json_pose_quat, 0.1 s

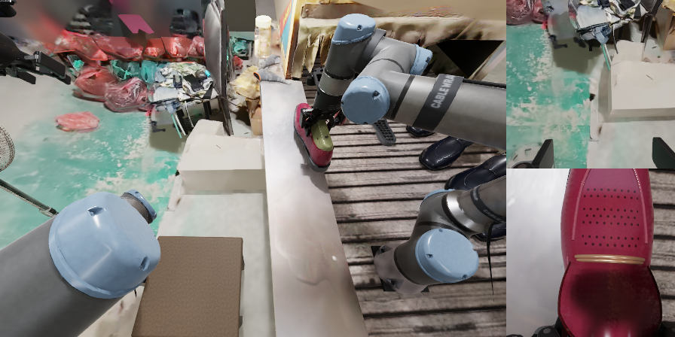R 370 -203 524, 0 0 -100, 15 -99 0, 67. L 368 537 702, 48 3 -88, 2 -100 -2, 88. Camera -117 2 1024, 56 1 -83, 2 -100 0
{"right": {"position": [0.370, -0.203, 0.524], "rotation": [0.001, 0.997, 0.076, -0.002], "gripper": 0.067}, "left": {"position": [0.368, 0.537, 0.702], "rotation": [0.012, -0.968, -0.007, -0.249], "gripper": 0.088}}

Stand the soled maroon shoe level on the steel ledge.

{"right": {"position": [0.373, -0.135, 0.508], "rotation": [0.001, 1.000, 0.018, -0.002], "gripper": 0.027}}
